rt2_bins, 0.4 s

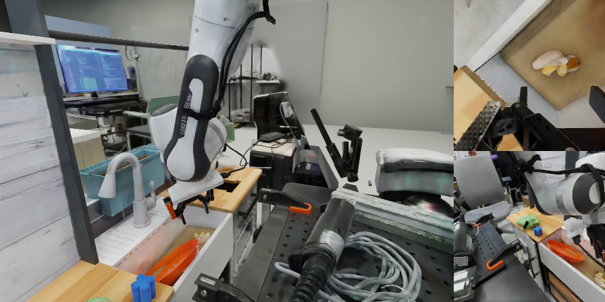R 596 -231 108, -3 -28 -96, 60 76 -24, 70. Camera 213 352 518, 41 -87 -29, -90 -43 0

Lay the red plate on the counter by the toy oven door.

0 102 184 164 141 124 37 119
